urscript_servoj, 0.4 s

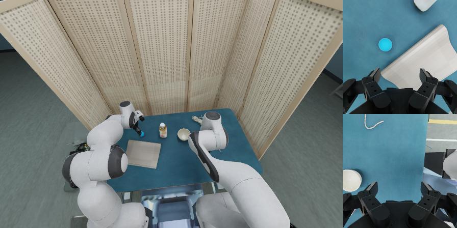R joints 0 -40 1 -154 0 113 45, 329 -246 295, -2 -1 -100, -100 -1 2, 85. L joints 3 13 -5 -119 1 131 7, 579 233 183, -1 -1 -100, -81 -59 1, 78. Camera -50 -19 1123, 64 -4 -77, -10 -100 -3
servoj([0.0072, -0.6923, 0.0132, -2.6890, -0.0047, 1.9782, 0.7933]) # right
rq_move(0) # right
servoj([0.0596, 0.2207, -0.0882, -2.0708, 0.0094, 2.2830, 0.1234]) # left
rq_move(22) # left

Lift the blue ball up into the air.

servoj([0.0299, 0.4416, -0.0705, -1.8809, 0.0440, 2.3183, -0.0480]) # left
rq_move(21) # left
